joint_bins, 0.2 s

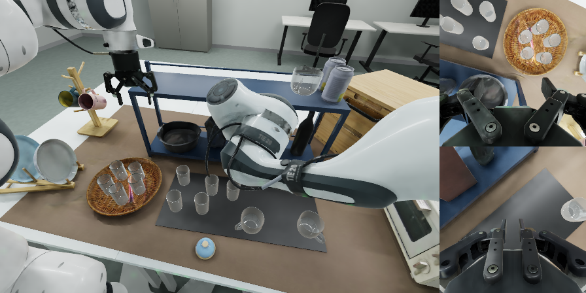R joints 33 3 18 -111 -30 109 101, 429 -20 223, 35 -31 -88, -62 -78 3, 22. L joints 2 -5 -3 -96 -1 81 -19, 481 407 349, -16 -3 -99, -35 94 3, 88. Camera -36 26 700, 72 13 -68, 19 -98 2

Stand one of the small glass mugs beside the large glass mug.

133 132 133 122 120 123 154 65 128 128 128 128 128 128 128 255
